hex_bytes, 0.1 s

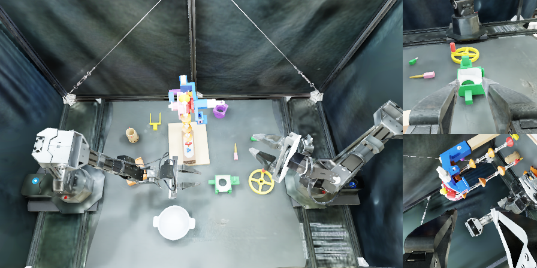R 165 672 287, -76 26 59, -8 87 -48, 42. L 4 925 253, 99 13 -1, -2 6 -100, 28. Camera 1043, 1 90 43, 100 -2 0

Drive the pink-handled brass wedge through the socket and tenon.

8008008008008008004B07847F47FA80D7D17E5795
